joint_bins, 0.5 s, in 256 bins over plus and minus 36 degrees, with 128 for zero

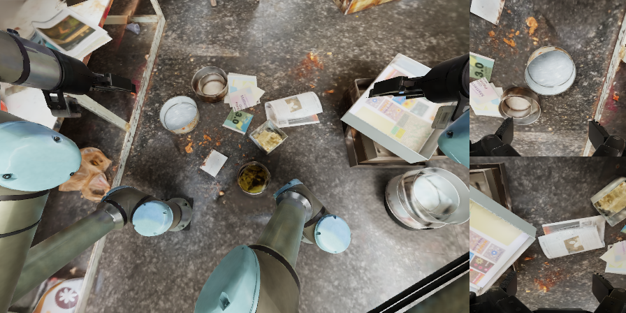R joints 44 -126 110 -95 -71 -42, 374 -376 427, 48 -1 -88, 1 100 -1, 88. L joints 73 -127 112 -104 -83 -14, 373 366 428, 48 -1 -88, 1 100 -1, 88. Camera 79 -13 783, 28 7 -96, 7 -100 -5

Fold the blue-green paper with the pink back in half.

172 164 125 108 115 128 255 128 128 128 128 128 128 255
